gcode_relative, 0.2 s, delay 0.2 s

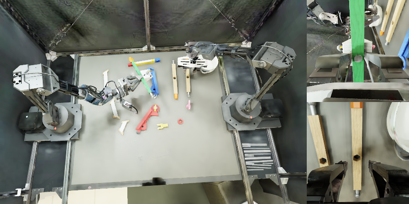R 231 -216 57, 0 0 -100, -7 -100 0, 36. L 160 49 157, 45 -89 -7, 2 9 -100, 20. Camera -283 1 1022, 34 -1 -94, -5 -100 -1

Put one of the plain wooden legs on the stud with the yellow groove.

T1 G91 G1 X0.0 Y0.0 Z0.0 A0.0 B0.0 C0.0 S35.9
T2 G91 G1 X2.4 Y3.9 Z1.3 A-1.0 B0.8 C0.6 S0.0
